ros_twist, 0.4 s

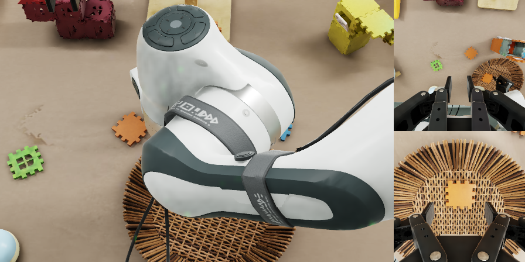R 372 38 74, -1 0 -100, 95 -30 -1, 72. L 507 193 309, 1 0 -100, 5 -100 0, 28. Camera -7 2 867, 50 2 -86, 4 -100 0

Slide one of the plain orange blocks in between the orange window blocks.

right_twist: {linear: {x: 0.000, y: 0.000, z: -0.080}, angular: {x: 0.00, y: 0.00, z: 0.00}}
right_gripper: {position: 0.072}
left_twist: {linear: {x: 0.000, y: 0.000, z: 0.000}, angular: {x: 0.00, y: 0.00, z: 0.00}}
left_gripper: {position: 0.028}
